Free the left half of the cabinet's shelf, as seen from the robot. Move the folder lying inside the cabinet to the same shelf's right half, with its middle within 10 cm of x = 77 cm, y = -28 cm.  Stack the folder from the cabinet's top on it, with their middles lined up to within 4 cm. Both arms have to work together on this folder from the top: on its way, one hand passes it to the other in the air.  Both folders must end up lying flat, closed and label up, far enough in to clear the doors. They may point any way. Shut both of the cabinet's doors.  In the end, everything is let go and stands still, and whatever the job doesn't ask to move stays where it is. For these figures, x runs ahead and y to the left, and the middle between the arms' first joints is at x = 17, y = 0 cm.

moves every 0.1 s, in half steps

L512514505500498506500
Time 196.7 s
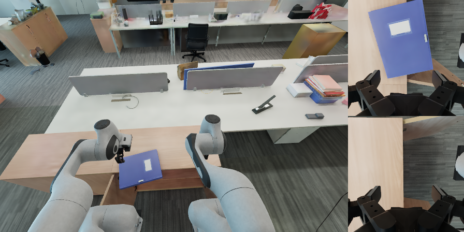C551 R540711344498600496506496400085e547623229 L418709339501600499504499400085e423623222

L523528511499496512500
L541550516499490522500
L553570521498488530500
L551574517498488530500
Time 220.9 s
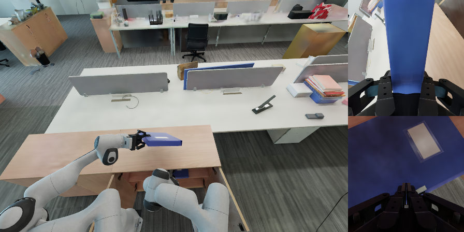C551 R483868355515591539592502461001e472717292 L452718373574556538490564424035e341678255

R425496476496500504499
R423498472494500504499
R411502469494498504499
R429500472
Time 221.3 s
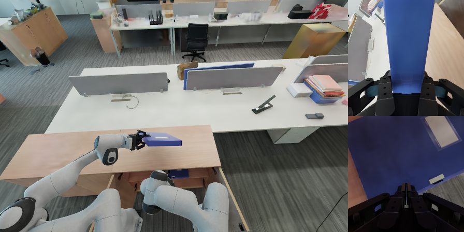C551 R472868352512592537593502464001e470716289 L452718373574556538490564424035e341678255

R425500474496500504499
R423500476496500504499
R417500480496500504499
R429498484
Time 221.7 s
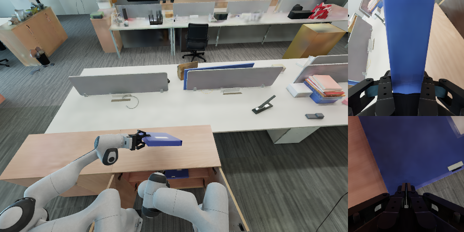C551 R460869349510594534594503466001e469716286 L452718373574556538490564424035e341678255

R437498487498502504499
R446498489
R454500492500504504499
R460500494e499504488
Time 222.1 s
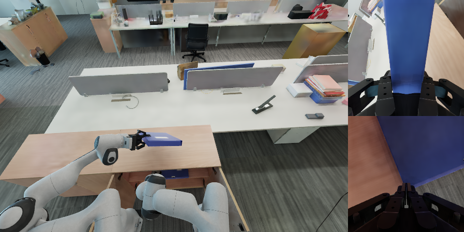C551 R452869348508594532594503467001e469716284 L452718373574556538490564424035e341678255

R468500494502504504499
R474502495
R480502495
R480502493500504502499
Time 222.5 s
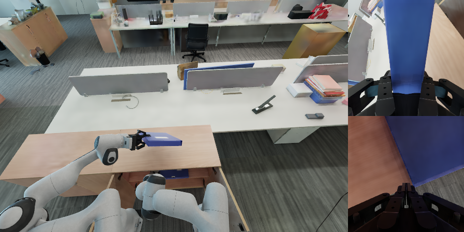C551 R448869348507594532594504467001e469716284 L452718373574556538490564424035e341678255

R478504493
R478504493
R482504493
R488504493
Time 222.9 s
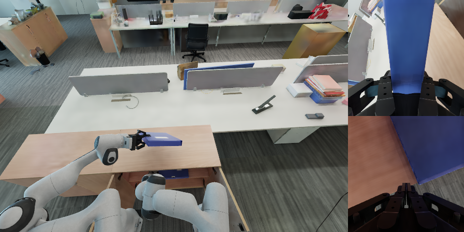C551 R445869347506595531594504467001e469716284 L452718373574556538490564424035e341678255

R494504496
R498504496
R500504498
R500504498
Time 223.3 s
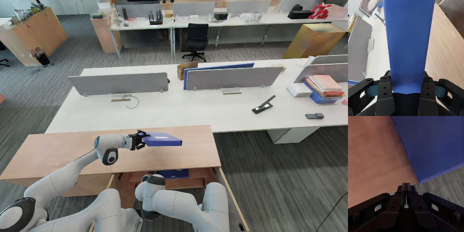C551 R445869347506595532594505466001e469717283 L452718373574556538490564424035e341678255

hold
hold
hold
hold
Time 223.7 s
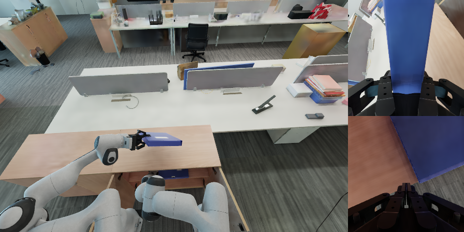C551 R445870347507594532594505466001e469717282 L452718373574556538490564424035e341678255

hold
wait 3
R501506516502498500499
R500512532
R501532550506494500499
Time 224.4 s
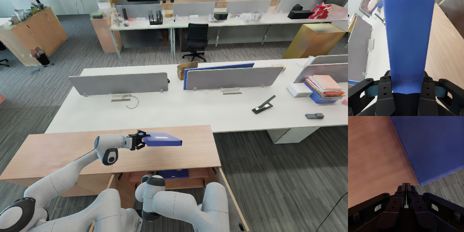C551 R445870349507594533594505467001e469719283 L452718373574556538490564424035e341678255

R503552560506492500499
R519560553504492498499
R534564540502492498499
R556548531500494498499
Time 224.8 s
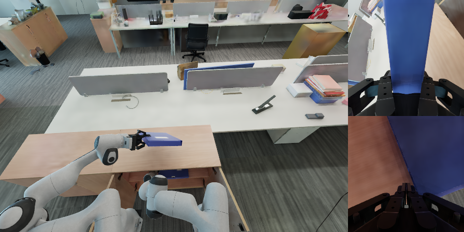C551 R449877356508593536595504470001e472726285 L452718373574556538490564424035e341678255

R571530528498494496499
R581514530498494496499
R603514529496494494499
R599512521496496496499
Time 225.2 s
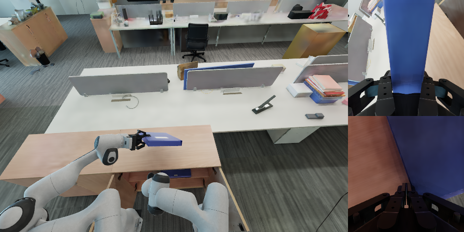C551 R458878361510593536596501471001e474728290 L452718373574556538490564424035e341678255

R603512515496496496499
R593506513496494498499
R580504504496494498499
R584504504494494498499
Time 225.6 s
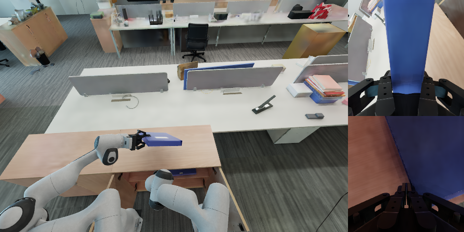C551 R470879365512592537596498472001e477728295 L452718373574556538490564424035e341678255

R590504505494494498499
R580504500494494498499
R586502503496494498499
R590502503496492498499
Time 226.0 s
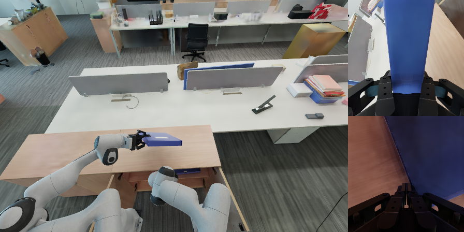C551 R482879369514592537596496474001e479728300 L452718373574556538490564424035e341678255

R578502500496492500499
R582502504498490498499
R584502506500488498499
R566492503504484498499
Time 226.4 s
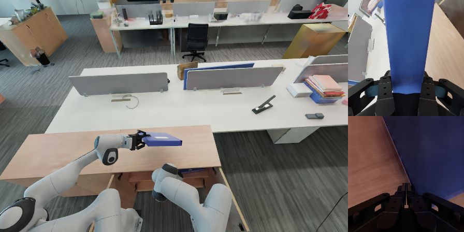C551 R494880370515592537597493477001e482729304 L452718373574556538490564424035e341678255

R550480503506480498499
R513462479508474498499
R484448453506470498499
R468438430504470496499
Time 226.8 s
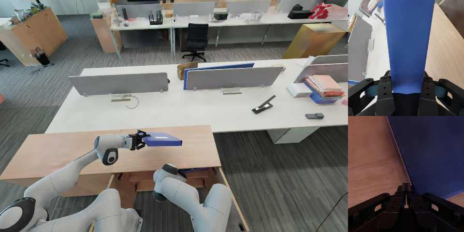C551 R498878368512590541599493487001e482729303 L452718373574556538490564424035e341678255

R462430414500470496499
R463424410498472494499
R469424406494474494499
R473426402490476493499
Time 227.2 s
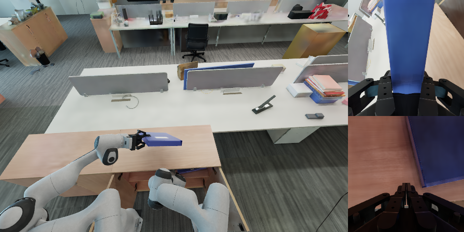C551 R492871358509590542600490499001e475724294 L452718373574556538490564424035e341678255

R473428396488476493499
R482440417490482495499
R482438417488482495499
R481438413486480497499
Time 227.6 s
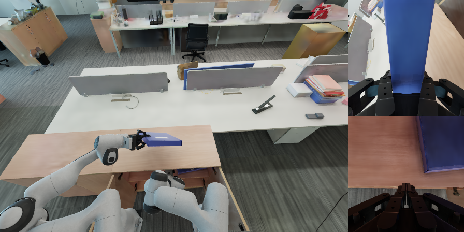C551 R488865347508592539599487508001e470716289 L452718373574556538490564424035e341678255

R477434405484478497499
R480440419486480497499
R475424405484476495514
R468408390480470495507
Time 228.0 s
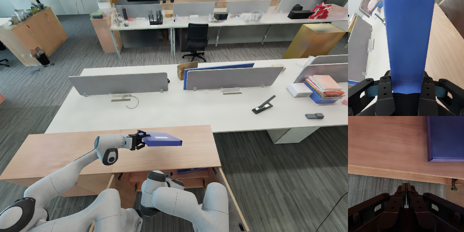C551 R485859337507594533597486518004e468708286 L452718373574556538490564424035e341678255

R460384380474466493516
R471400404480474495512
R471384406478472495509
R472370416478470491513
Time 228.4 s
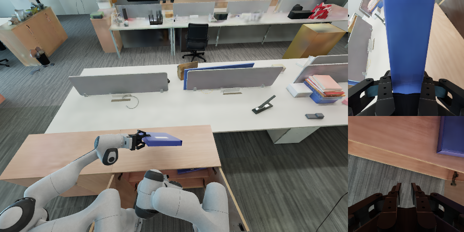C551 R479848325505597525594487532019e467692284 L452718373574556538490564424035e341678255

R470352414475466489509
R477376435480474491515
R477362443482472493509
R479352449482470493506
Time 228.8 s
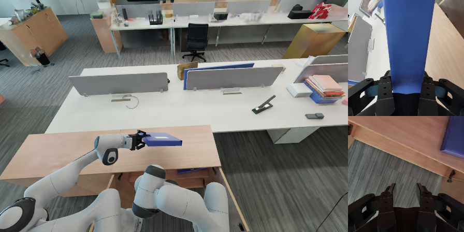C551 R474833317507598518588486545035e471672283 L452718373574556538490564424035e341678255

R480336455482466491508
R478320465482464491508
R487354475486474495514
R489350479488474497508
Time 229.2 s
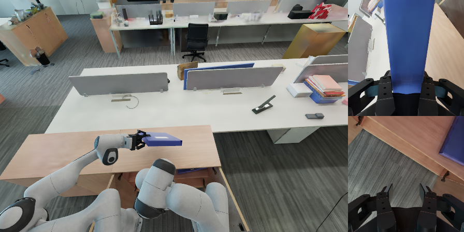C551 R469813314510599513581484557048e481650282 L452718373574556538490564424035e341678255

R495348484490470495506
R495336486492466494508
R493322490494464496508
R497360486494472500513
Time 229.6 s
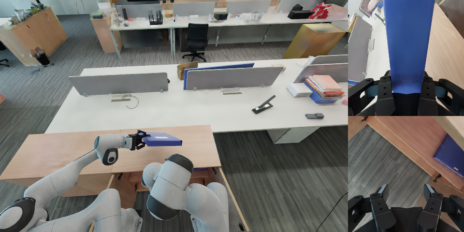C551 R466794315512598513573482566060e498633280 L452718373574556538490564424035e341678255

R503358486496472500507
R507356486496470498505
R506344492500466496507
R502330496502464498507
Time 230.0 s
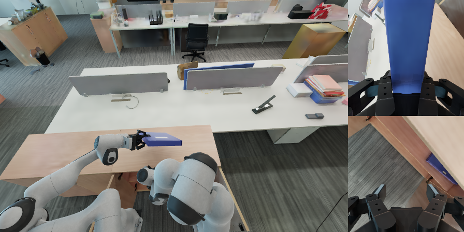C551 R465775317514598515564479574071e517622276 L452718373574556538490564424035e341678255

R504322496506462500513
R508322496508462500508
R514326499510462501509
R516330499512462501500
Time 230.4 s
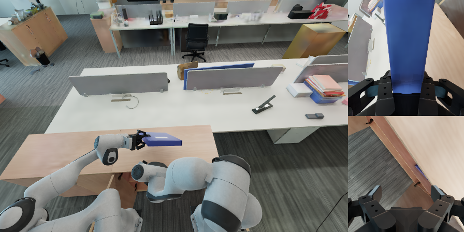C551 R465750321514596523553473581083e540616271 L452718373574556538490564424035e341678255

R516334503516462499500e667504445
R516334505518460499500e653512444
R517336515522460499500
R521338523526462497500
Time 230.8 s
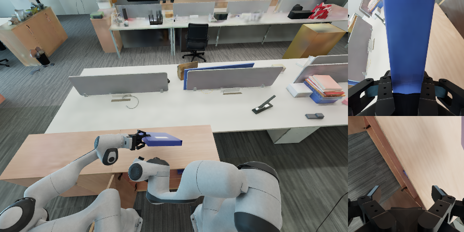C551 R465726324510593535540464584085e560617266 L452718373574556538490564424035e341678255

R524340533528462497500
R524344539530462496500
R521354555532460494500
R518364569534460494500
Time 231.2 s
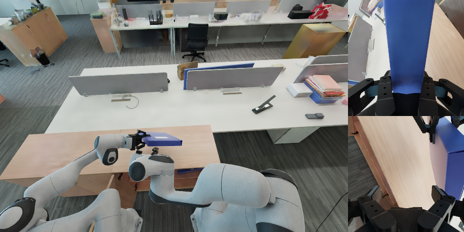C551 R467703333504586551527450583085e573620261 L452718373574556538490564424035e341678255

R513408567528466493500
R509448557520474493500
R502482542512480493500
R492498532508482494500
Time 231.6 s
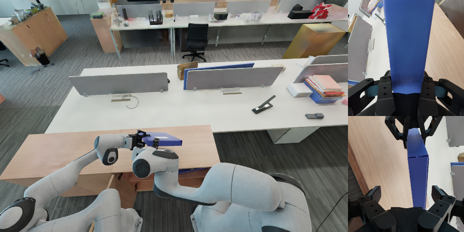C551 R470693343502580560520441578085e577622259 L452718373574556538490564424035e341678255

R489502525506482496500
R487504521504482496500
R487502519504484496500
R487502519502484498500
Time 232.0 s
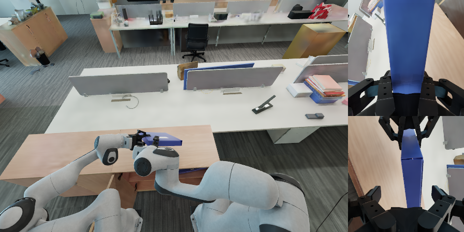C551 R470694346501578563517438577085e576621259 L452718373574556538490564424035e341678255

R485500517502484498500
R485500517502484498500
R487500511502486498500
R488500505502486498500
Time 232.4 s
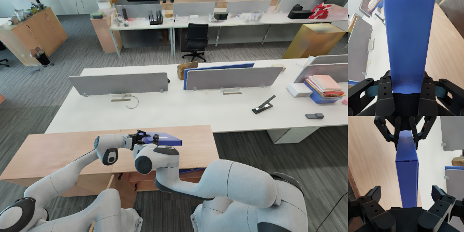C551 R469694349500577564516437576085e575621259 L452718373574556538490564424035e341678255

R488502499500486498500
R488502497500488498500
R488502497500488498500e495498488
R488502497500488498500
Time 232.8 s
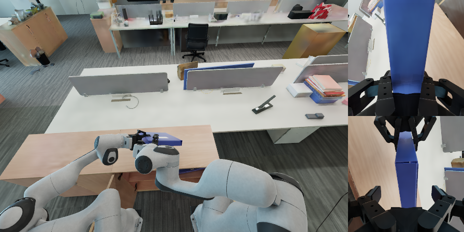C551 R469693350499577564514437576085e574621259 L452718373574556538490564424035e341678255

R492502496500490498500
R494502494500494498500
R498504492
R501504490
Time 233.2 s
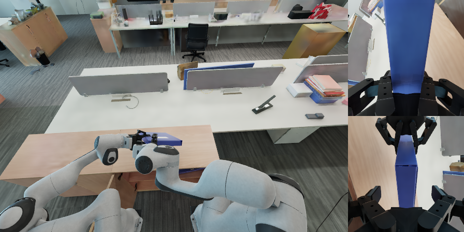C551 R468693350498576565511436576085e574620258 L452718373574556538490564424035e341678255

R502504492
R502504494
R502502496
hold
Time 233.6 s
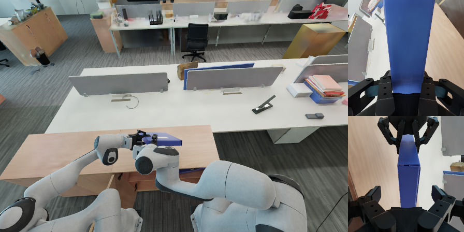C551 R468694349498577564511436576085e573620258 L452718373574556538490564424035e341678255

hold
hold
hold
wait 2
R503506510500498502500
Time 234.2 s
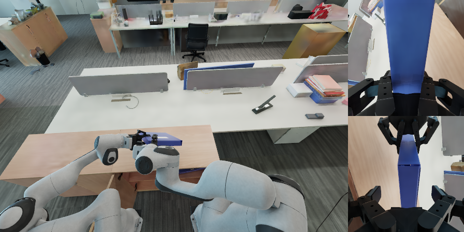C551 R468694349498577564511437577085e573620258 L452718373574556538490564424035e341678255

R505516522502496502500
R506532536502494502500
R508542546504494500500
R506540546504496500500
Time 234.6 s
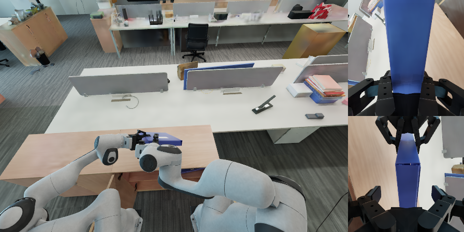C551 R469697352495577564511437577085e573620258 L452718373574556538490564424035e341678255

R500540542
R494536538
R492532536
R492528532
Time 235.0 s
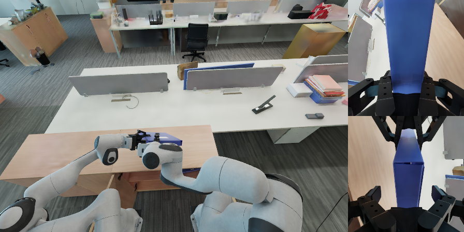C551 R469702356494577563509437577085e570619259 L452718373574556538490564424035e341678255

R492524530
R492520530
R492518530
R492518532
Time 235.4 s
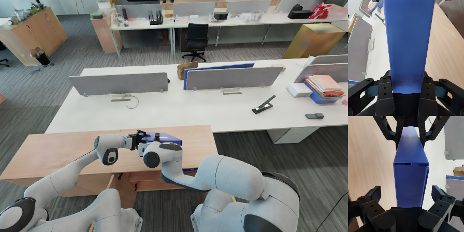C551 R469704358494577563508437578085e567618260 L452718373574556538490564424035e341678255

R492516530506504500500
R493510526506504500460
R491506524504504500460
R491502522504502500460
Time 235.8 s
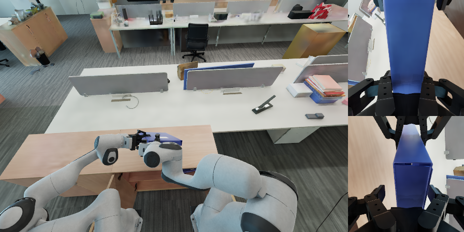C551 R469706359494577563508437577067e566618261 L452718373574556538490564424035e341678255

R491500520504502500460
R491502520504502500460
R491502516504502500460
R491504510502502500460
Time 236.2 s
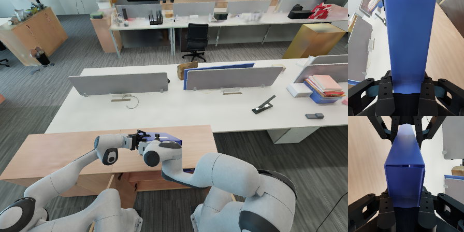C551 R469705361494576565509436576034e565618261 L451718373574556538490564424034e341678255

R494506504502502500466 L500500498500500500467
R496506502500502500466 L504500496500500498466
R496506500500502500466 L504500494498500498467
R498504500 L506500494
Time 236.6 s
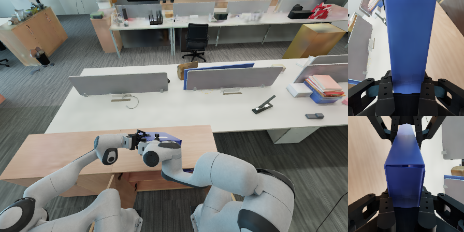C551 R468706361494576565509436576034e564617262 L451718374573556538490564424034e341678255

L506498494
L508498494
L508496494
L508496494
L508496494
L508496494
L508496494
L508496494
L508496494
L508496494
L508496494
L508496494
L508496494
L508496494
L508496494
L508496494
L508496494500500498533
L508496494500500498533
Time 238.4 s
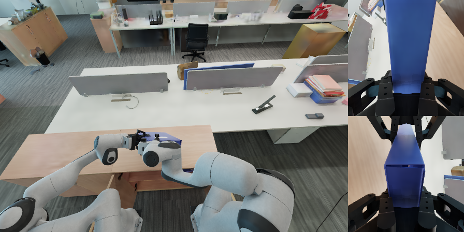C551 R468706361494576565510436576034e564617262 L451718373574556538491564424038e341678255

L508496494500500498533
R500498500500500498465 L500502498498500500524
R498488500502498500465 L490504507498500502515
R500484500502498500465 L485506511500500502507
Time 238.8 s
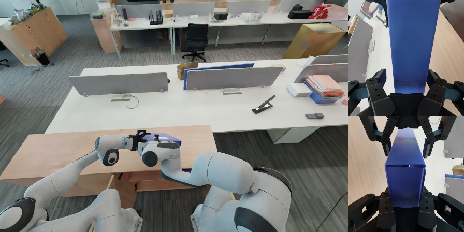C551 R468708361495576564510436576035e562617263 L453717372575555538491564424066e341677255

R502484498 L485506511
R504488496 L487506509
R506492494 L492506506
R506496494 L496506502
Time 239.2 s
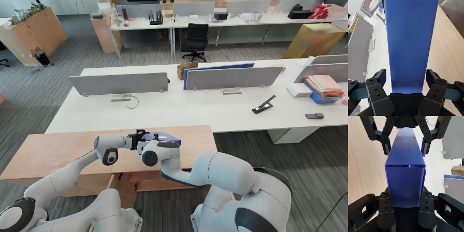C551 R467706362495576565510436576035e563617263 L452717373574555538492564424066e341678255

R508498494 L498504500
R508502494
R508504494
R506504494 L481486489
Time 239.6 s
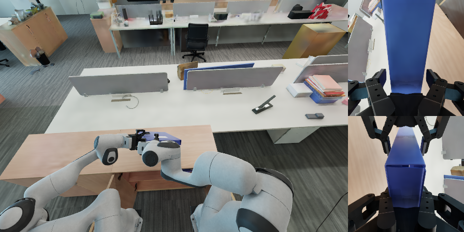C551 R468706361495576565509435576035e564617263 L452717373574556538491564424066e341678255

R504504496 L461472480
L438460469500498502500
L418454460
L414456453498496502500
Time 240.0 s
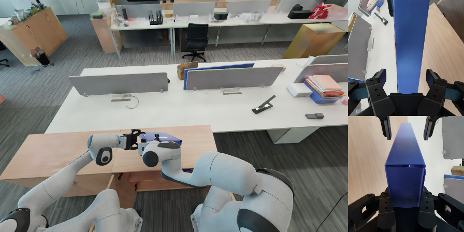C551 R468706361495576565509436576035e564617262 L443713371573557537490563423066e341682245

R503498488498502500490 L417476446496496502500e522514383
R505496476496502498490 L423494444494496502500e528504391
R506496466496502496490 L425510444494498504500
R504496466494502496490 L446514455494498504500
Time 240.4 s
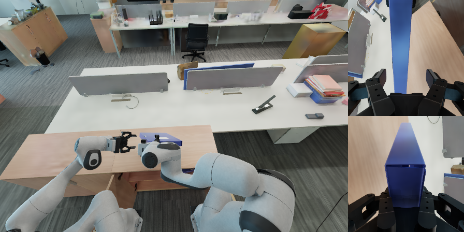C551 R469706359497576565508435576035e565618262 L429712364571559537490561422066e344685231

R507496452492504494490 L450522457494498504493e530482431
R511496441490506491490 L450528457492498506493e531474436
R516496427488506491490 L440538455490498507500
R511496439490504493490 L450536461492496508500
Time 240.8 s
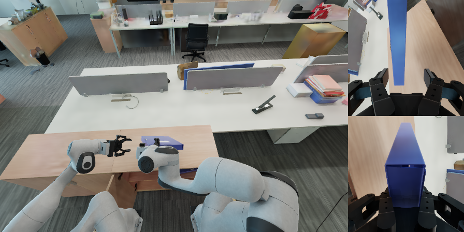C551 R470705353502578563507437577035e568619260 L421715360571561536489559420059e347685223

R516496431490504491490 L446546463489494509492
R522496423489504489490 L446554461487494509492e534458454
R525496409487506487490 L440564457485496509495e536454454
R518496425488504491490 L452556465488496507500
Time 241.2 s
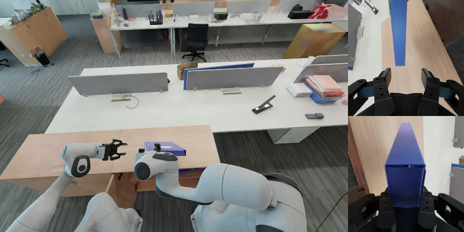C551 R474704341509580559505440580035e574620258 L412721354568565534488556418051e352684215

R518498421488504491490 L446560465487496509492
R522500417487504489490 L444564463485494509492
R527502407485506487490 L436572461485494511495
R518502427488504491490 L448558469487494509500
